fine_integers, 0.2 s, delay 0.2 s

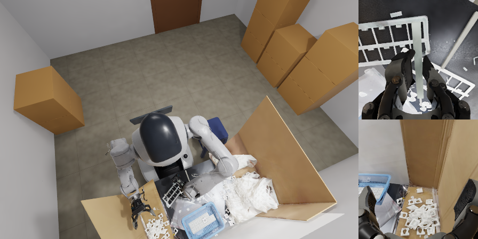R 379 -247 296, 98 18 -6, 18 -98 -2, 121. L 237 55 49, -30 -13 -94, -40 92 0, 11. Camera 377 -35 1479, -43 17 -89, 37 93 0
37907,-24671,29627,-21834,-1701,-20574,12060,23670,5485,4878,5693,-27522,899,1055

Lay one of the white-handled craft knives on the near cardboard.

38758,-25030,32892,-21101,-1673,-21294,12060,22623,-801,4840,8417,-26769,1479,0
